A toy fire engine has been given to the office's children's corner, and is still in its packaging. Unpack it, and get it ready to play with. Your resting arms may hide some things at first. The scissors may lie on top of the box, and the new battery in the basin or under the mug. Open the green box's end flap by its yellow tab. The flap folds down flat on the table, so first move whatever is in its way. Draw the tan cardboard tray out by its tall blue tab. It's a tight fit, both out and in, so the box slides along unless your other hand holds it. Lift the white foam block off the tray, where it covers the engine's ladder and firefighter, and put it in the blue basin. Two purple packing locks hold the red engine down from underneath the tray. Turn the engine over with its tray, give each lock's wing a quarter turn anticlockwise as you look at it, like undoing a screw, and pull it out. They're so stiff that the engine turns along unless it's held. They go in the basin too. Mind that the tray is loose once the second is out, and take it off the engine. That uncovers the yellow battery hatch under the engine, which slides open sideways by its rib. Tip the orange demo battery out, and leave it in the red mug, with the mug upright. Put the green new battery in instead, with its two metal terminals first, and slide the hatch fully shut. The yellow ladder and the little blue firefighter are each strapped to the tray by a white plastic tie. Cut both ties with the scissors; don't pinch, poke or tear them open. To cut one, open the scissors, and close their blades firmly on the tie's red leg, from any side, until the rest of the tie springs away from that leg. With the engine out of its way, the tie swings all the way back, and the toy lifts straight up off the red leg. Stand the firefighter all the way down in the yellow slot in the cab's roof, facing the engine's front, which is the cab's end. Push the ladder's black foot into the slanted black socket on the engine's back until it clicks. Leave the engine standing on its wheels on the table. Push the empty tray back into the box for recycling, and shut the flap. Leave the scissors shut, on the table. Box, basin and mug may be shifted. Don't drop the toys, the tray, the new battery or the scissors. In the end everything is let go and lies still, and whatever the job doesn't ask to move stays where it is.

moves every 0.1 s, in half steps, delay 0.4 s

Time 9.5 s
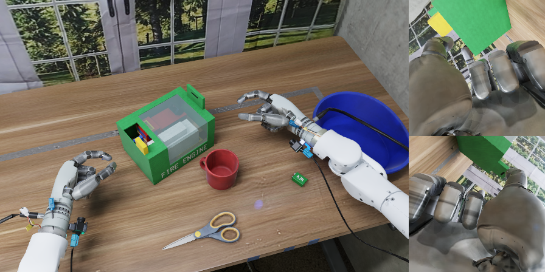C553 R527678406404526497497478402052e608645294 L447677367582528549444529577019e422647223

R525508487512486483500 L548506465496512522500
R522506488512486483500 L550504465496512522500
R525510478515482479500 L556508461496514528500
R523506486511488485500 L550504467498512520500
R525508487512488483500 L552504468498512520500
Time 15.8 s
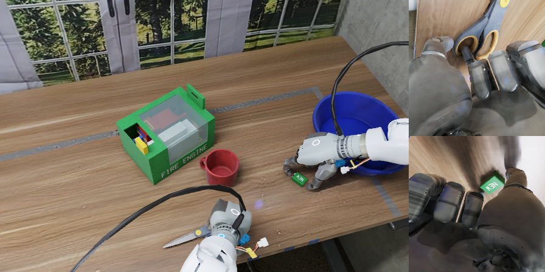C553 R568709372501600501571500429052e630623291 L519709331479598504502496600019e435653247

L490516491
L490516491
L490516491
L490516491
L490516491
L490516491
R498502499500500500460 L490516491496498501481
R498502499500500500460 L490516491496498501481
R502502499500500500470 L494510494
R502502499500500500471 L494510494
R502502499500500500471 L494510494
L494510494
L494510494
L494510494
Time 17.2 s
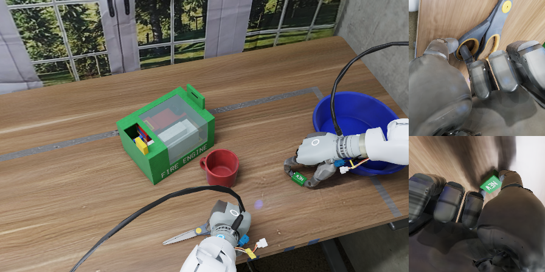C553 R568709372501600501571501429033e630623291 L519709331479598503502497600005e435653247

L494510494
L495510494
L495510494
L495510494
L495510494
L495510494
L495510494
L495510494
L495510494
L495510494
R501486498498510499490 L495490496515500507498
R499472498498520499490 L496472499530500511498
R494474498500532500490 L508460494537502509498
R487478500502538501490 L514454496538504505498
R489486495502536501490 L480472498521506500498
R489484497503532503490e510516447 L449488501503510497498
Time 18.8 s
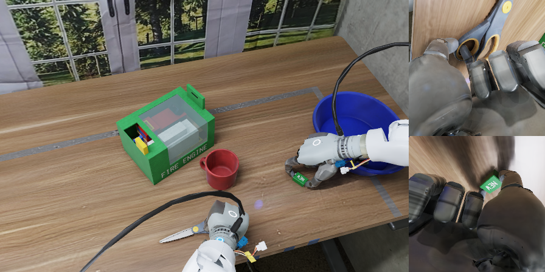C553 R569709372501600500567499426033e631623289 L517709331475596510501490600005e434653245

R489484501503526503490e503520457 L435486514501510498498
R491486503503526503490 L435472528505510497498
R491484508505528504490 L434474524506510495498
R491486503503526503490 L434476524505508497498
R491488503503526503490 L435478522505510497498
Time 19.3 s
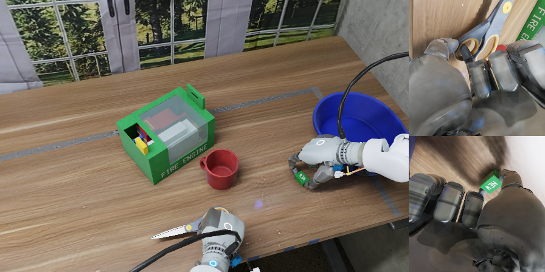C553 R568707370503600498540497408033e636623275 L509705330474593527507474596005e426649238

R492488506503530503490 L432478523505512497498
R491490503503526503490 L432480523504510499498
R487492502503526505490 L434478524504510499498
R489494503503528505490 L435480522505512497498
R487494502503524503490 L435482522506510500498
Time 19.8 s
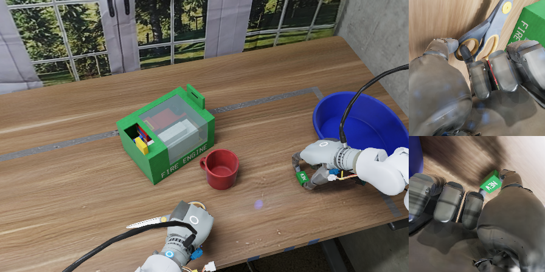C553 R569706371503600499516499401033e635628268 L493704333479594528515475596005e411636235

R486500504503514503490 L431486521506508502498
R486510504503506503490 L430488518504510499498
R491512508 L432490519504510499498
R495504509 L429490520504508501498
R496500505 L430490518504510501498
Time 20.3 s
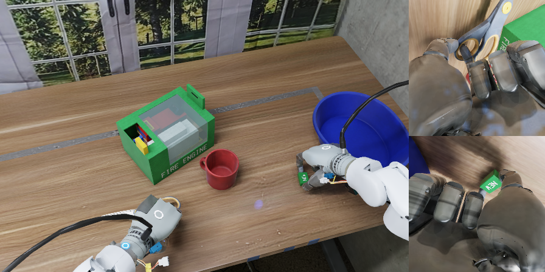C553 R569708371502600500496500400033e632634264 L477703335483594530523474594005e402622231

R497498503 L432490519504508501498
R497498503 L430490518504508501498
L428492516504510499498
L430492516506508502498
L428492516506506502498
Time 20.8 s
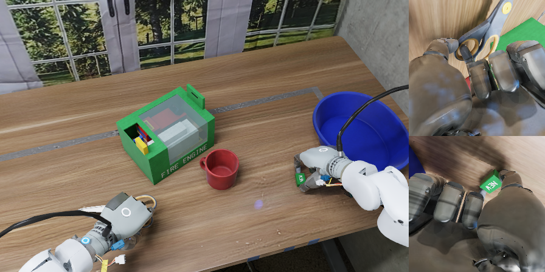C553 R568709371502600501495501400033e631635264 L462703337486594532530473592005e398614229

L431492514504508499498
L431494514504508501498
L429494514506508502498
L429494512506508500498
L434494511504506501498
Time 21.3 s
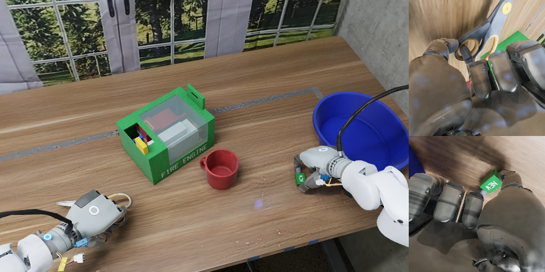C553 R568709371502600501495501400033e630635264 L445703338489593534537472589005e396609229

L433494513504506501498
L433492513506506500498e505516516
L434494511504504499498e505518516
L433494509504504499498
L431496506504506499498
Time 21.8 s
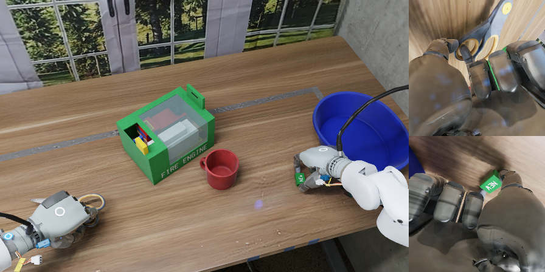C553 R568709372502600501495501400033e630635264 L428704338491593536542471586005e396609232

L434494509506504500498
L443494508
L455498505502504499498
L461498505
L468496509
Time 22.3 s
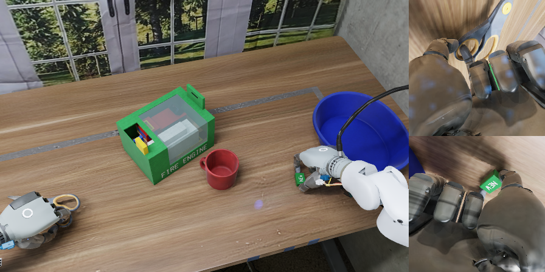C553 R568709372502600501495501400033e630635264 L411705338493592539547468583005e397612237

L483496507
L496504505496502501499
L505510506493504502499
L503508509493502502499
L503506509494502500499
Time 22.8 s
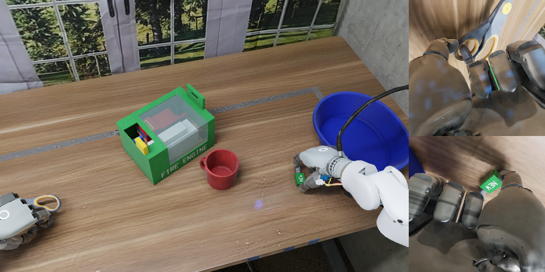C553 R568709372502600501495501400033e630635264 L400705338493591540548467582005e398614243

L504508507494502500499
L506508508494502500499
L506508506495502503499
L505506504
L506506500
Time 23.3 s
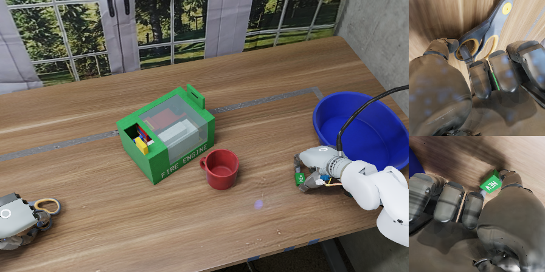C553 R568709372502600501495501400033e630635264 L399709338492594534549474583005e399615247

L507506498
L507506498
L507506498
L507506498
L507506498
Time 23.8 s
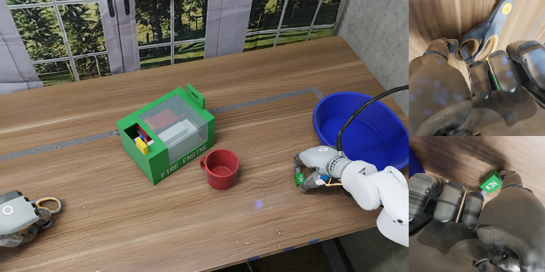C553 R568709372502600501495501400033e631635264 L399709339492594532549476584005e400615250

L507506498
L507506498
L507506498
L507506498
L507506498
L507506498
R500498500500502500514 L507506498498502499518
R500496500500502500512 L507506498498502499518
R500476500500500500512 L507506498498502499511
R501458498 L507506498
R496440505 L508482488
R491434508501496498500 L510458480
R470442522503490497500 L516446488501500498500
R454452536508484494500 L525448501501498496500
R441460536506482494500 L530456503499496496500
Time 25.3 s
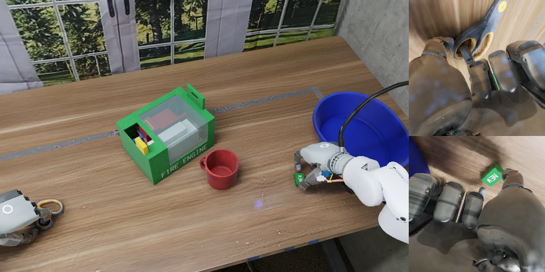C553 R567704371501600500494501400039e631634264 L399709339492595531549476584017e400614249

R441464534504482493500 L540460514499490491500
R443464537507482492500 L551464526498484487500
R445464538507480492500 L557466532498484485500
R464478522504488495500 L538480518499492491500
R467478526504490495500 L537480517498490493500
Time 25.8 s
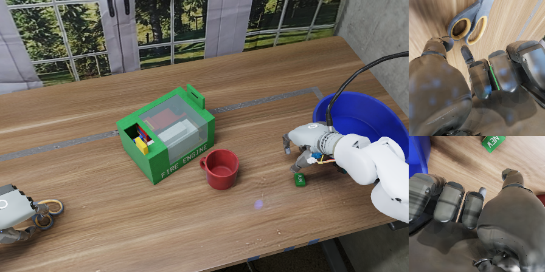C553 R557691377504600504504503400039e631632274 L402698337493595529544477587017e396608241

R458476529502486492500 L542476525499484489500
R445464538504482493500 L553468531500482485500e501506475
R465474525504488495500 L537482515499490491500e503510484
R465476525504488495500 L537482515499490491500
R456476528504486493500 L541476523499484489500
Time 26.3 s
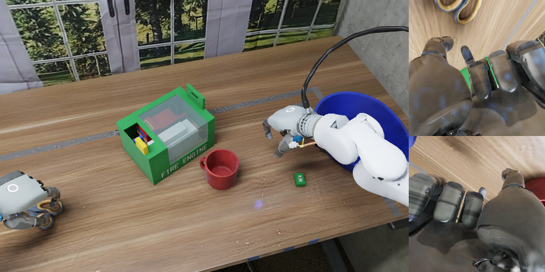C553 R545684385510599509519507402039e626632287 L412691344499597526526475593017e396607236

R445464538506482494500 L553470526498482485500
R465478525503488497500 L538480514499490491500
R467478526504490495500 L537482515499490491500
R456476528502486492500 L540476520499484489500
R441466534504482493500 L551470524500482487500e505512485
